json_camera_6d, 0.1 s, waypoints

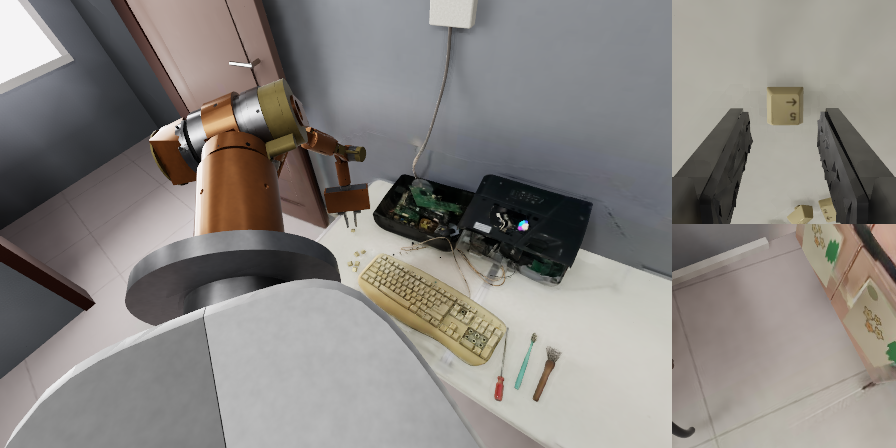R 851 579 340, 74 20 64, 41 62 -67, 84. L 59 -2 1213, 17 83 53, 98 -10 -15, 23. Base. Head 65 56. Camera 952, -18 -64 -74
{"right": {"position": [0.851, 0.579, 0.340], "rotation": [0.535, -0.757, -0.375, 0.412, 0.621, -0.667], "gripper": 0.084}, "left": {"position": [0.059, -0.002, 1.213], "rotation": [0.073, -0.544, 0.836, 0.984, -0.100, -0.151], "gripper": 0.023}, "base": [0.000, 0.000, 0.000], "head": [1.138, 0.969]}

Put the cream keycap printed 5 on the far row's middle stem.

{"right": {"position": [0.852, 0.578, 0.339], "rotation": [0.532, -0.759, -0.374, 0.413, 0.619, -0.668], "gripper": 0.084}, "left": {"position": [0.060, 0.011, 1.221], "rotation": [0.077, -0.549, 0.833, 0.984, -0.095, -0.153], "gripper": 0.022}, "base": [0.000, 0.000, 0.001], "head": [1.133, 0.969]}
